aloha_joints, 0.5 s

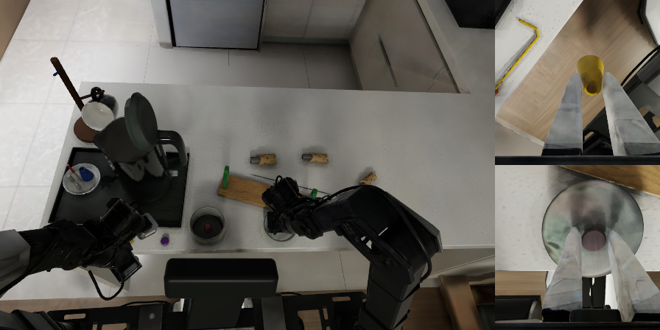R joints 36 113 -41 2 -11 33, 272 -176 52, 31 2 -95, 2 -100 -1, 22. L joints -40 91 -33 21 0 9, 162 201 115, 13 -12 -98, -75 -67 -1, 17. Camera -5 -3 871, 48 -9 -87, -2 -100 9
[-0.706, 1.596, -0.584, 0.361, -0.002, 0.159, 0.18, 0.631, 1.979, -0.713, 0.030, -0.185, 0.580, 0.22]

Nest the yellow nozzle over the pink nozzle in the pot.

[-0.868, 1.762, -0.794, 0.399, 0.027, 0.023, 0.03, 0.631, 1.979, -0.713, 0.030, -0.185, 0.580, 0.10]
